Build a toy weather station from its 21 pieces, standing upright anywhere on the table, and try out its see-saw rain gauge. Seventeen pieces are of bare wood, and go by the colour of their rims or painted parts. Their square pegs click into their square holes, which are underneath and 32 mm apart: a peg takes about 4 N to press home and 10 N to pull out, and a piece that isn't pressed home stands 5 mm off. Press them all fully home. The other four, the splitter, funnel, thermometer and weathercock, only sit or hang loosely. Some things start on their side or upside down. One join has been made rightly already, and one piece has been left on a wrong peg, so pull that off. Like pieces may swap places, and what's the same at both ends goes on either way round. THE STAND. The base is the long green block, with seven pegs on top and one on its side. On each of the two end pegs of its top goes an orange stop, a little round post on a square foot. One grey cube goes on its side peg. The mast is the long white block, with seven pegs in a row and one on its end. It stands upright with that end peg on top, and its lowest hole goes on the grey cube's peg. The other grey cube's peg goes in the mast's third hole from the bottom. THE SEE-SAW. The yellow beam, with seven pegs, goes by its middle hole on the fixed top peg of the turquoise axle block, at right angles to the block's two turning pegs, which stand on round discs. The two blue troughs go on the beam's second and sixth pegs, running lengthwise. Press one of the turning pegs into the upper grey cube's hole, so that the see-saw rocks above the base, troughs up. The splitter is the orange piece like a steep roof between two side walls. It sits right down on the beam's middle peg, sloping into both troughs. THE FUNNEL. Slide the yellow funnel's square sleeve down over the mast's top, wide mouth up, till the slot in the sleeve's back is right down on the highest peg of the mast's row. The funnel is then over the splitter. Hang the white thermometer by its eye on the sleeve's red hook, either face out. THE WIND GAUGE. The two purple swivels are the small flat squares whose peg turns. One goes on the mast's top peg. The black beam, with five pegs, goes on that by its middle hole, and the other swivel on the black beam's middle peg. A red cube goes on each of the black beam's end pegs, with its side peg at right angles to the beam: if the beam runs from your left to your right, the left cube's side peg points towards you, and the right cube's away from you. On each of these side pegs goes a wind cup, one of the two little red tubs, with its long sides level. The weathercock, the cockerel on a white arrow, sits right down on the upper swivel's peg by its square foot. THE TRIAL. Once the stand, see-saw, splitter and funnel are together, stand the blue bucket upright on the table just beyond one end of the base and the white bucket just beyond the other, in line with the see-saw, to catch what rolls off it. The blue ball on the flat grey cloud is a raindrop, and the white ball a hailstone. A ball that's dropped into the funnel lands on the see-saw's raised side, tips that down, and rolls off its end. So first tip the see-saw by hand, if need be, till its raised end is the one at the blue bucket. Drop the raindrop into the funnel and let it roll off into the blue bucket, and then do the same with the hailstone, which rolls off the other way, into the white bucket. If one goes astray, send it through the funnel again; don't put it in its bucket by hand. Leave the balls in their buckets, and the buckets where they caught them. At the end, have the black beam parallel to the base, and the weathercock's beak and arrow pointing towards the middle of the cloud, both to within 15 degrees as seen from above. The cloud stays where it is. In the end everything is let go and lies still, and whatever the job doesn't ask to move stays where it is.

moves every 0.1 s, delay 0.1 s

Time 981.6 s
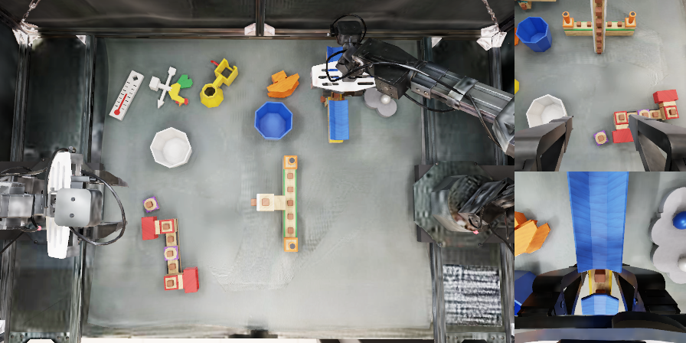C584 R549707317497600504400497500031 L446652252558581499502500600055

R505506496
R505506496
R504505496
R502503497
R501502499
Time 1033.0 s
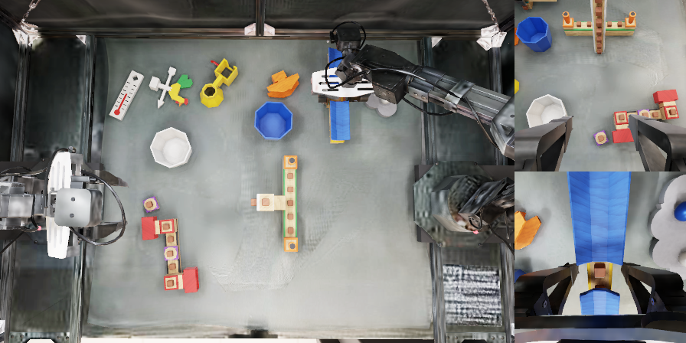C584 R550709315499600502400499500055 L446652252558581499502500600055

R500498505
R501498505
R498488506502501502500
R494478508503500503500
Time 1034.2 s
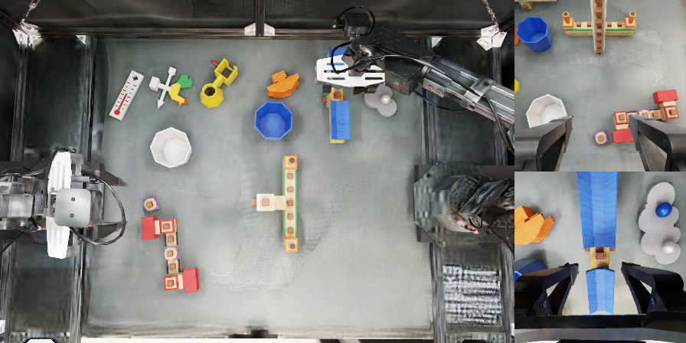C584 R550696315499600500400499502055 L446652252558581499502500600055

R500505501
R501504500
R501503500
R501502499
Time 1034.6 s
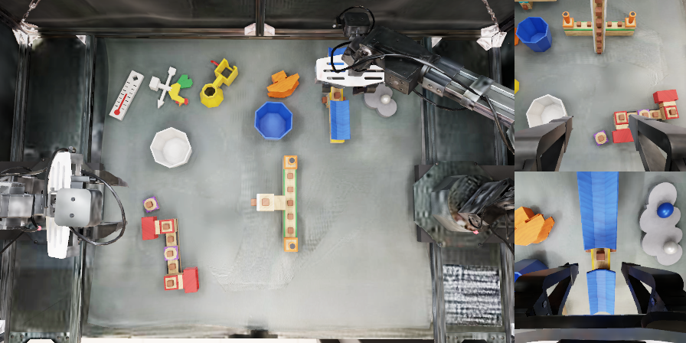C584 R550697315498600500400498502055 L446652252558581499502500600055

R501502499
R501502500
R501502500
R501502500
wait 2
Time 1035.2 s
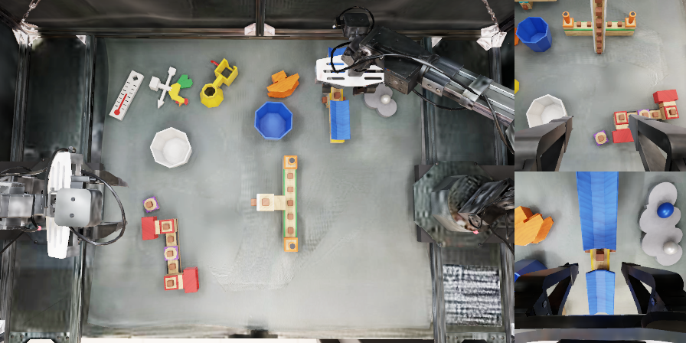C584 R550697315499600500400499502055 L446652252558581499502500600055

R500508501
R500517502
R500524503500499499500
R499527504
R500521503
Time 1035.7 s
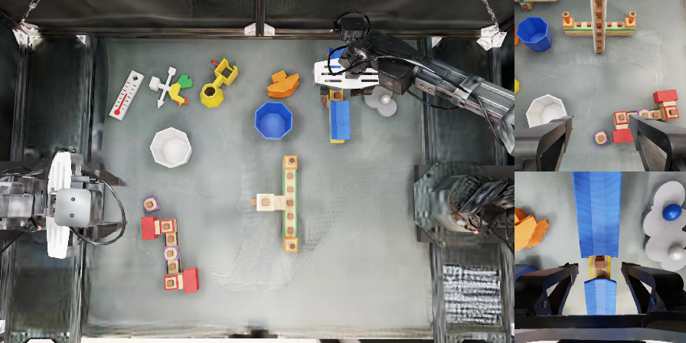C584 R550703316499600499400499502055 L446652252558581499502500600055

R500516501
R500508501501499500462
R501504500500499500462
R500501500500500500476
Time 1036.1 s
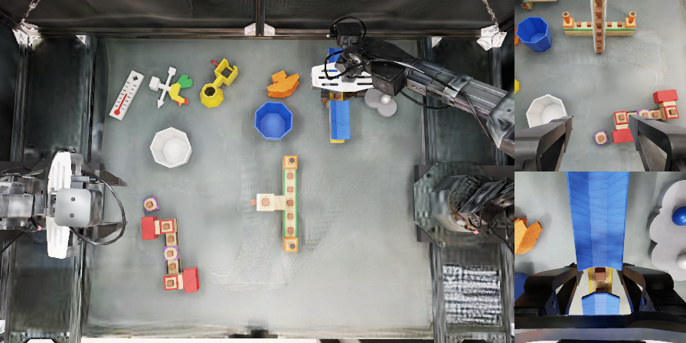C584 R550709316499600500400499501037 L446652252558581499502500600055

R500500500500500500487
R500500500500500500487
R500500500500500500487
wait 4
R497489503502500501490
R494478506503500503490
R495469505503500503490
R494463503503500503490
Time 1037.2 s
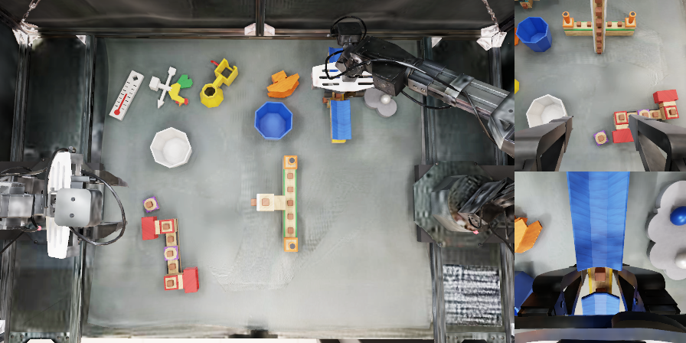C584 R550707316499600500400499501031 L446652252558581499502500600055

R498478499501499502490
R500494495500499500490
R500505496
R499510497
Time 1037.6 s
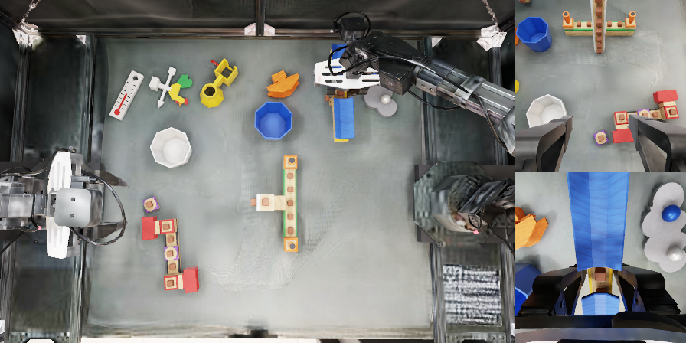C584 R551702316499600499400499500031 L446652252558581499502500600055

R498507499
R499503499
R498500498
hold
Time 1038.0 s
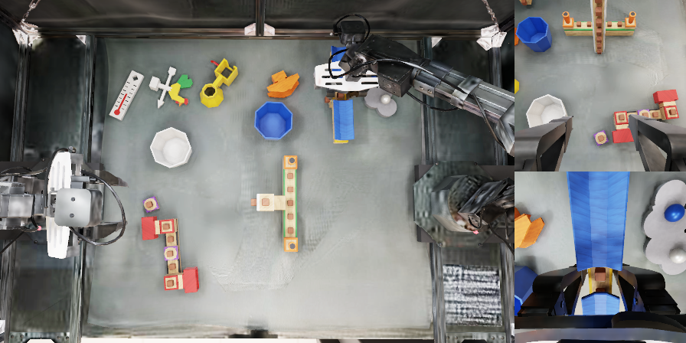C584 R551705315499600500400499500031 L446652252558581499502500600055

hold
hold
R499499499
R499499499
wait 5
R499502500
R498505500
R498508500501501499490
R498510499
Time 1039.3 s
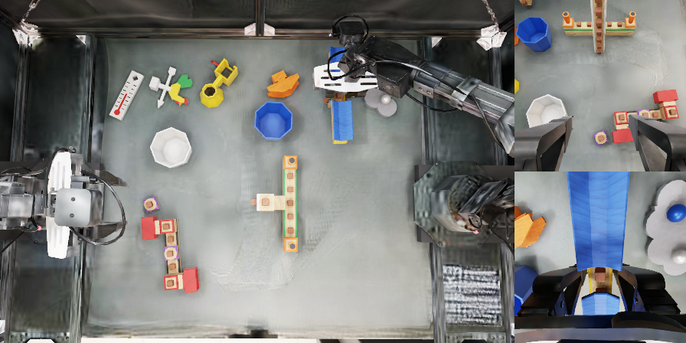C584 R550705315499600500400499500031 L446652252558581499502500600055

R499510500
R500509500
R501507500
R501505500
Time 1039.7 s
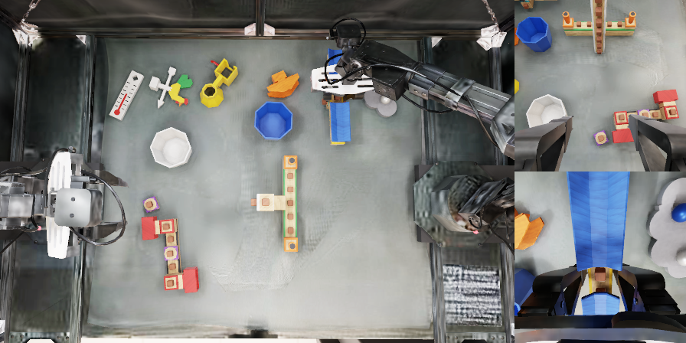C584 R550707315500600501400500500031 L446652252558581499502500600055

R501503500
R501503500
R501503500
R500503500
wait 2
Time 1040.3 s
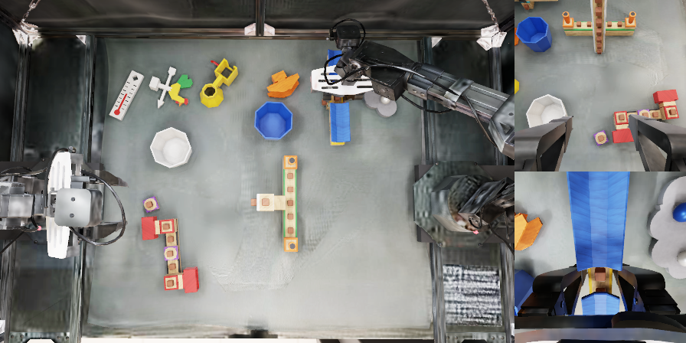C584 R550708315500600501400500500031 L446652252558581499502500600055

hold
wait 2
R497488503502500502490 L506502502501498503500
R494477507503501503490 L511505505501495506500
R490466504502502504490 L520504509501491508500
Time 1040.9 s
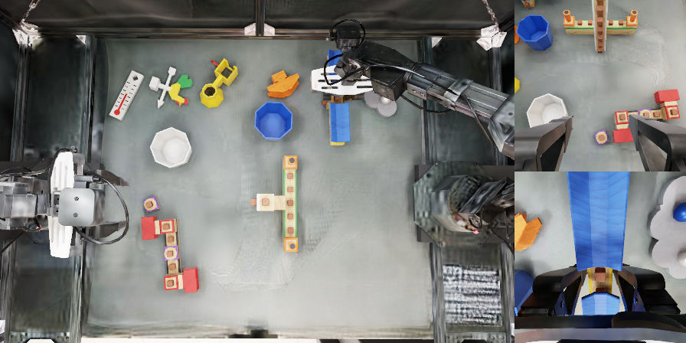C584 R550708315500600501400500501031 L446653252556583501500499600055

R485459502501503505490 L525501513502487508500
R474458496498505508490 L534499519504481508500
R462459491495508510490 L540498523505477509500
R449456489493510514490 L546499525507474509500
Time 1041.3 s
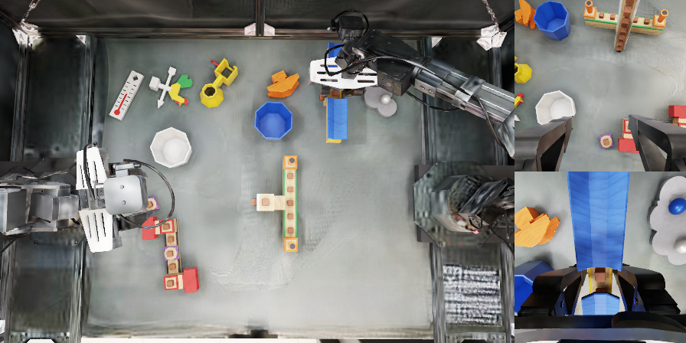C584 R545698314495600499400496507031 L456654257545588513481496598055

R440451490492511517490 L549500527509472509500
R437454490491510517490 L551499528511471507500
R439460490490508516490 L550499528512470505500
R443467490491506515490 L548498527513471503500
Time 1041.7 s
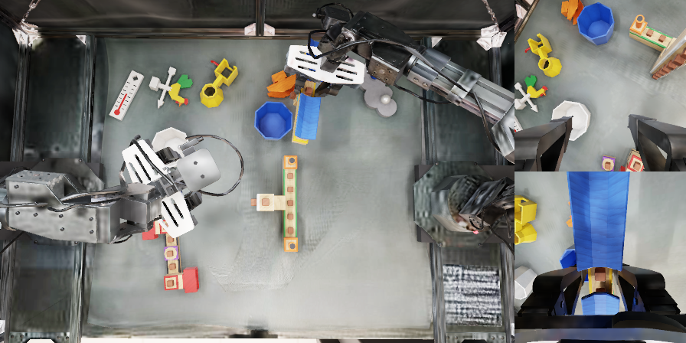C584 R526684310478597490404480521031 L474656267526590535448482584055

R448471491491506515490 L546497526514472501500
R456477492492504513490 L541495524514475499500
R462480494493503511490 L536494521514477498500
R471484496496502509490 L530492518513481497500
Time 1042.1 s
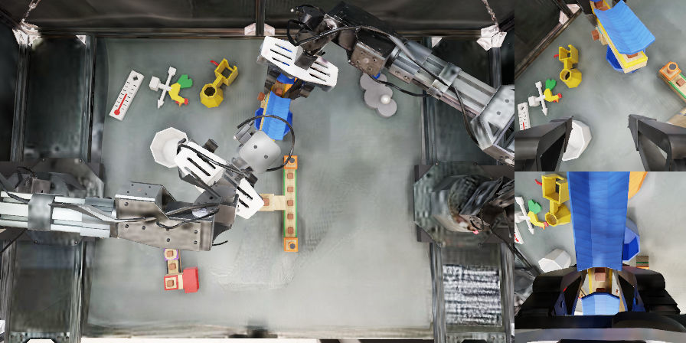C584 R510677307463591481410470531031 L490658275508583555425468558055

R477488497497501507490 L525492516511483496500
R485490498498500505490 L518491513509487496500
R491490499500500504490 L513491512508490496500
R494490500 L506494512505493496500
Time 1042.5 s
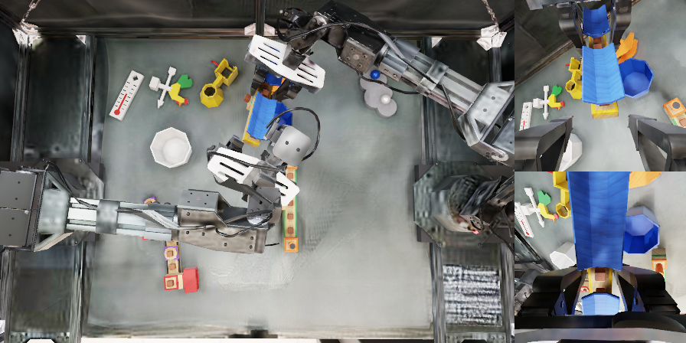C584 R504676306458588478412467534031 L499660279498575566416463540055

R496491501 L501496512503496497500
R496491500 L499493510502498497500
R496490499 L498491507501499497500
R496491500 L497491504
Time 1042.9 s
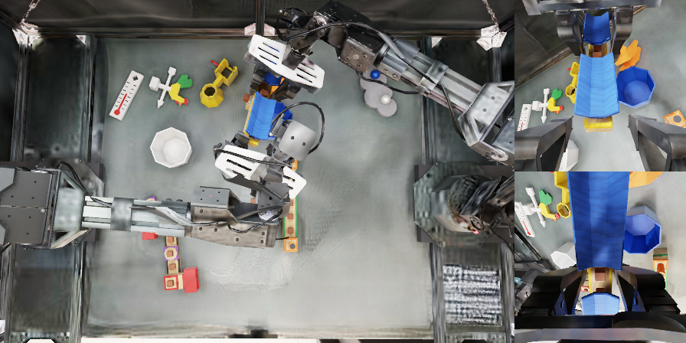C584 R503676306458588478412466534031 L501661282497573568414464536055

R497492500 L496490503
R499494501 L496490503
R499495500 L495491503
R500495500 L496491502
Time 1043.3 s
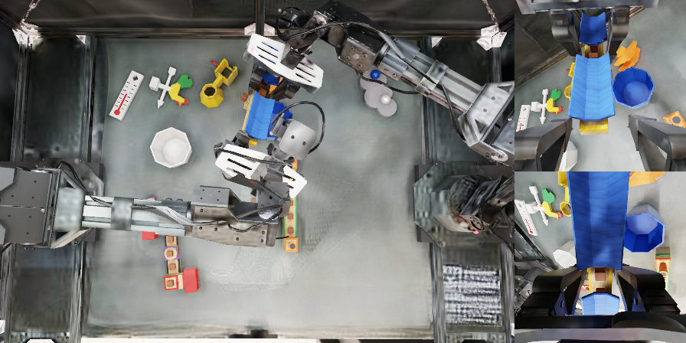C584 R503674306457587478413465534031 L501661282497573568414464536055

R500498500 L497491502
L498493501
L499496500
hold
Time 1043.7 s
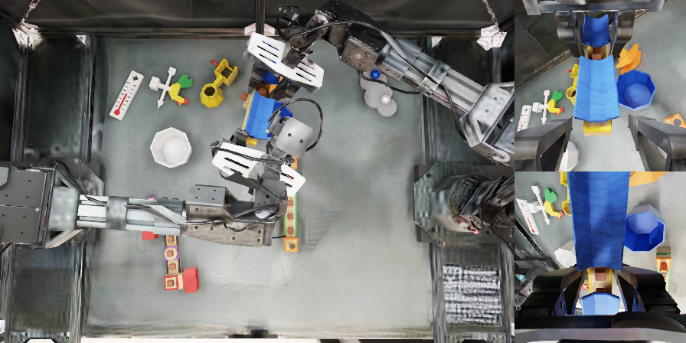C584 R503674306456587479413464534031 L501660282498573568413465535055

hold
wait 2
L499501504
L498501508501500499500
L498508513
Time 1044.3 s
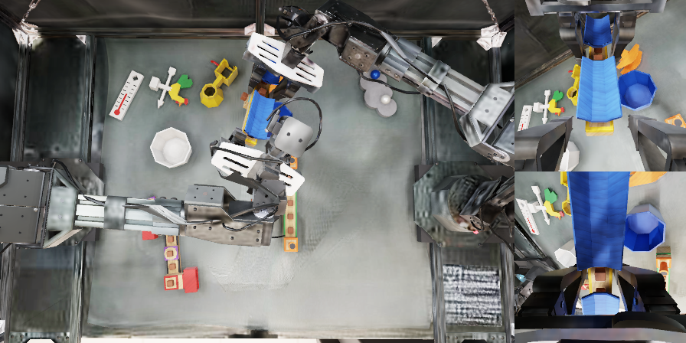C584 R503674306456587479413464534031 L500659283498573568413465535055

L499514516501499499500
L500519516
L501521514501500502500
L501517510
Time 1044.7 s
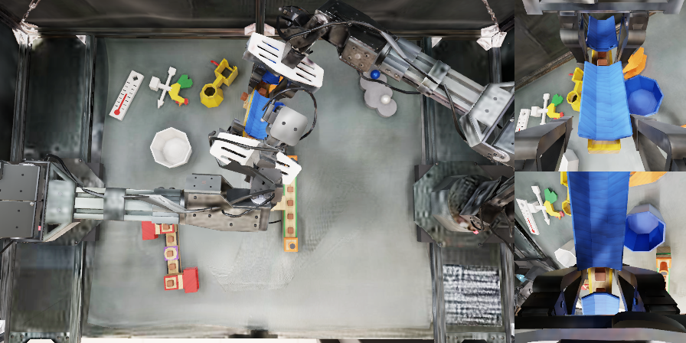C584 R503674306456587479413464534031 L499663288498572569412466534055

L501515507
L502512504500500501462
L502510503500500502462
L501509501500500502476
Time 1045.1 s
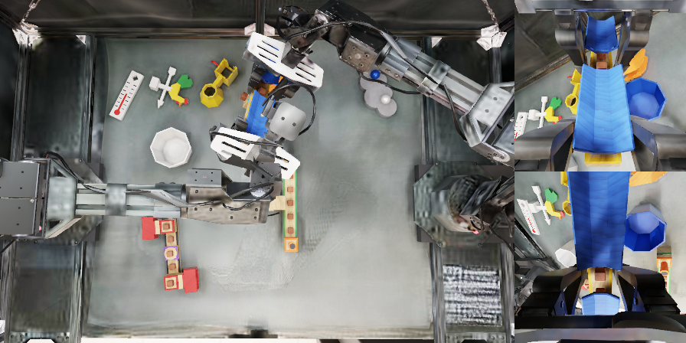C584 R502674306456587479413464534031 L500665290499572569412466534040

L500508502500500502480
L500508502500500502480
L500509502500500502480
L500508502
L500506501
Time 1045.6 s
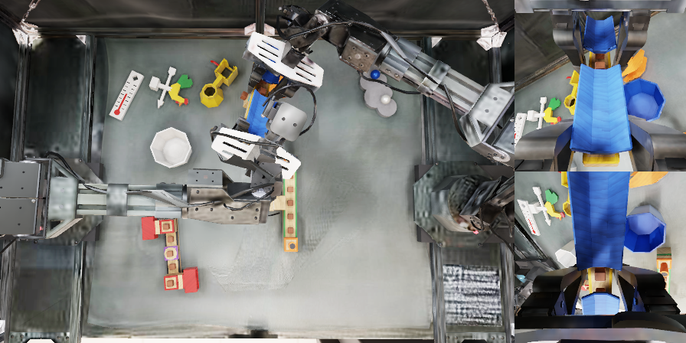C584 R502674306456587479413464534031 L500665290499572570412466534038

L499506500
L499505500
L499505500
L499505500
L499505500
R499499498 L499505500
R499499498 L499505500
L499505500
R499500498 L499505500
L499505500
R499500498 L499505500
R499500498 L499505500499500502518
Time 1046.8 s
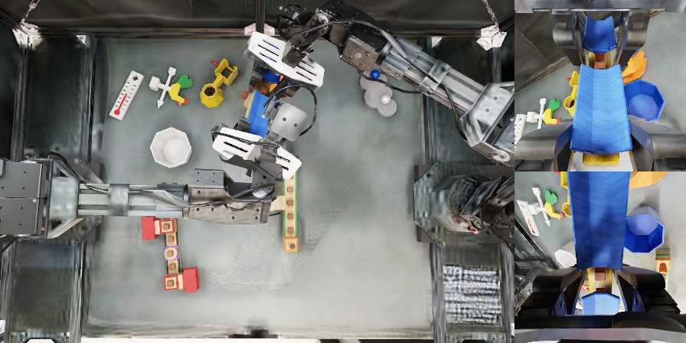C584 R503674307456587479413464534031 L500666290499571570412466534038

R499500498 L499505500499500502518
L499503500499500501513
R502502506 L501496499
R503502507 L501495497
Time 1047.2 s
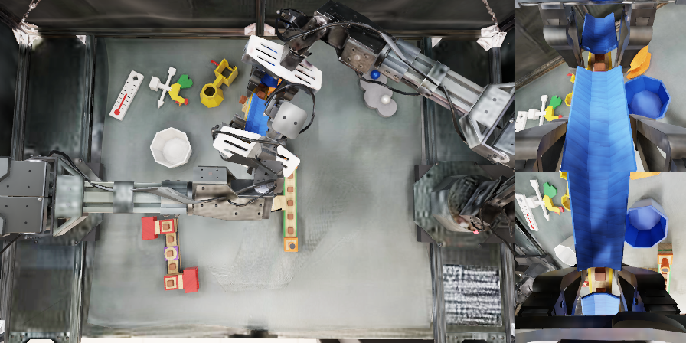C584 R502673304456587477413464534031 L499669291496572569413464533054

R503501507 L501496497
R502501505 L501496498
R501500504 L502486495501500497500
R501500503 L504476491501500495500
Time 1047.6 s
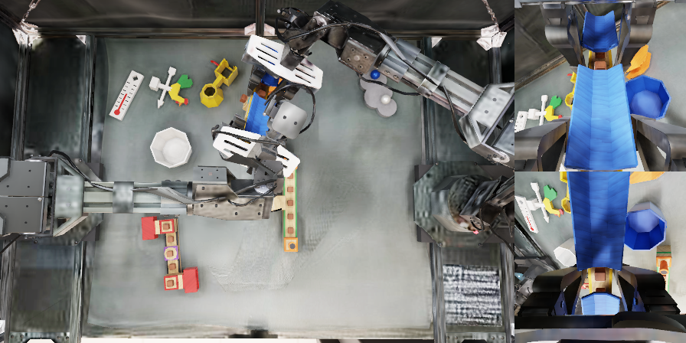C584 R502674305456587478413464533031 L499668291496572569413464533054

R501500502 L504473484500500496500
L502475482500500498500
L501483483
L501487485500501500500
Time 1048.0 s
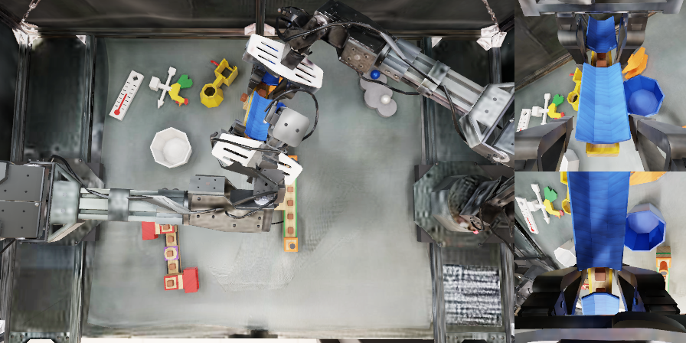C584 R502674306456587478413464533031 L500663287497572570412464533054

L501491491
L502494495
L502496497
L502496498
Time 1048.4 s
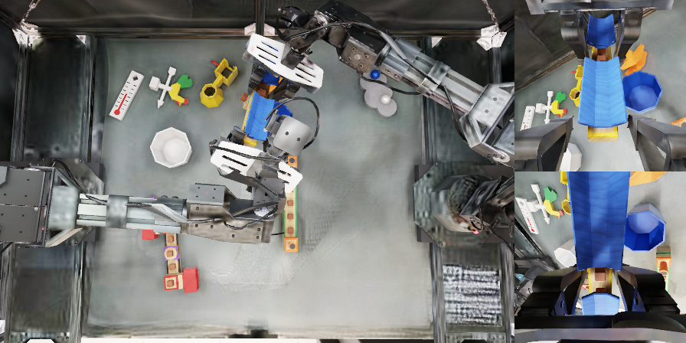C584 R502674306456587479413464533031 L499661284496572570413463533054

L503496498
L503496498
L502497498
L501498499
hold
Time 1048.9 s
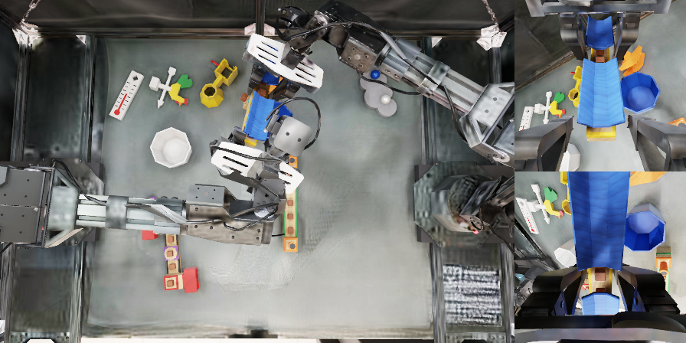C584 R502674306456587479413464533031 L500660283497572570413464534054

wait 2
R500496501 L497494497502500499500
R500491503 L494489494504501499500
R500485506 L492481489507502498500
R500482508 L492478485509503497500
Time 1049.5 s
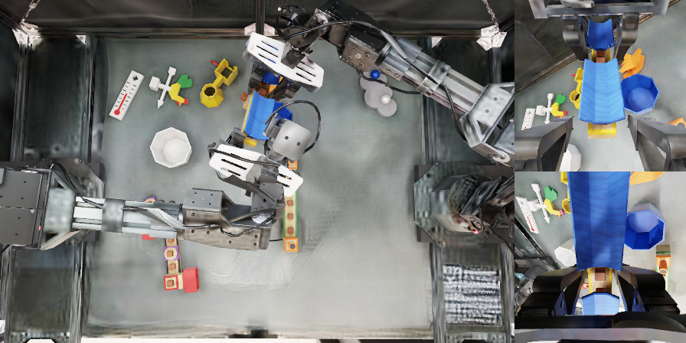C584 R502672306456587478413465533031 L499657282499570572413464534054

R500485508 L493479485510503496500
R500488506 L494482486509503496500
R499494505 L497494497506501498500
R499499503 L500503506503500499500
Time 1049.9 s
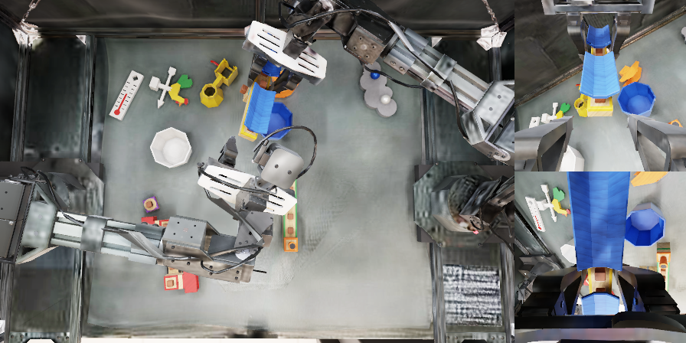C584 R503666308456587479413464533031 L498650277506562578413465534054

R499503502 L499506508
R500504503 L498505508
R500504503 L498504505
R499504502 L498503505
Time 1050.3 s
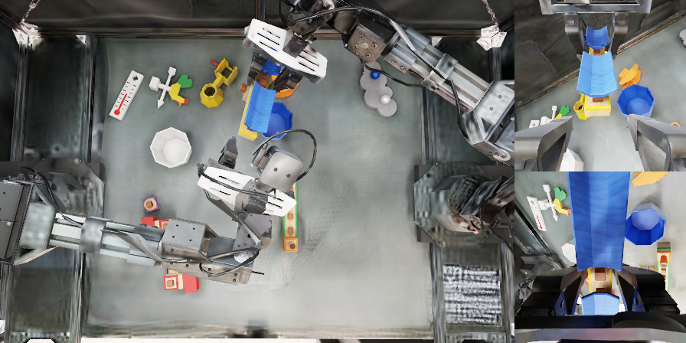C584 R502665308456587479413464533031 L498651277507561579413465534054

R499503502 L498503505
R500503501 L498503505
L498502504
L499501502
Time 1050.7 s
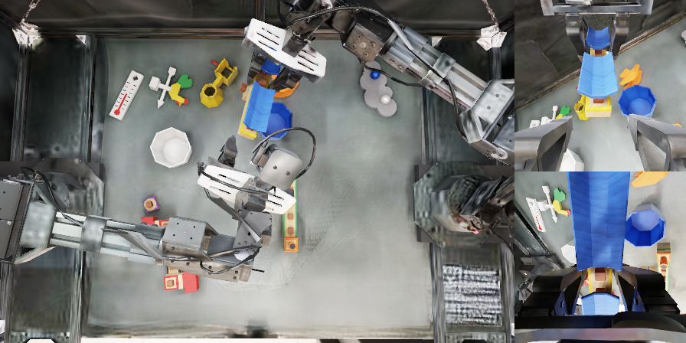C584 R502666308456587479413464533031 L498651278506560579413465533054

hold
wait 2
L500504506
L500509513
L500512520
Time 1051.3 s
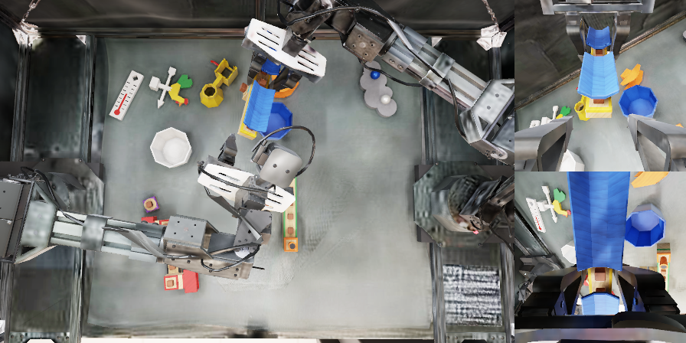C584 R502666308456587479413464533031 L498652279506560580413464533054

L501513523499500500500
L501511518
L500508513
L500504506499501500463
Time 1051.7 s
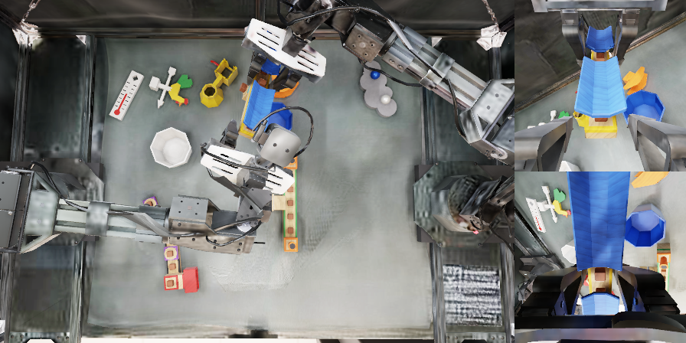C584 R502666308456587479413464533031 L498656286505561579412465533054

L500501502500501500463
L500499500500500499476
L500499499500500500487
L500500499500500500487
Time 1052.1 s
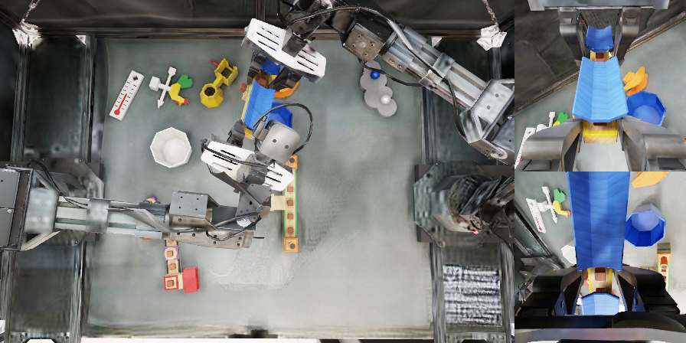C584 R502666308456587479413464534031 L498658287506561579413465534031

L500500499500500500487
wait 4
R500500500500500500525
R500500500500500500525
R500500500500500500518
hold
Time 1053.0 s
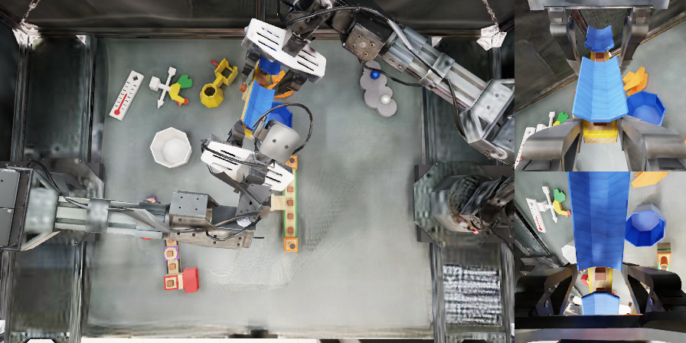C584 R502666308456587479413464534054 L498658287506561579413465534031

hold
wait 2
R503491501
R506482502501500501500
R509476505
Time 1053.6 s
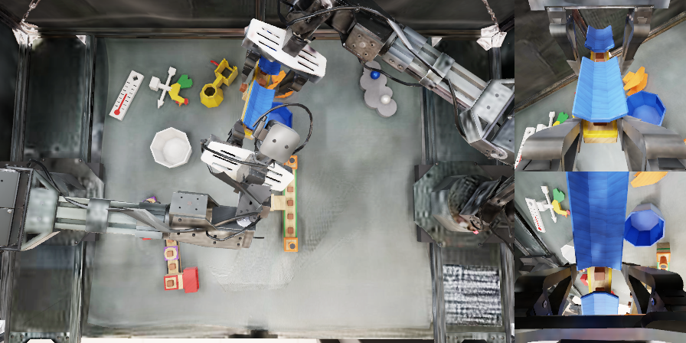C584 R503666308457587478413465534055 L498658287506561579413465534031

R510472507
R509475507501500501500
R507478506
R503483504
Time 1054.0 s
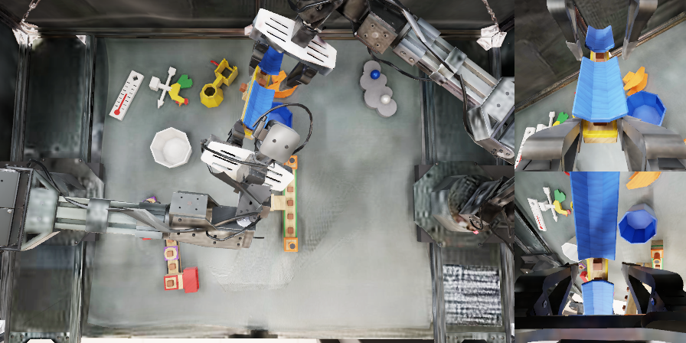C584 R506661310457587478412465533055 L498658287506561579413465534031

R501489502
R500490502
R499490501
R499490501
R499491501
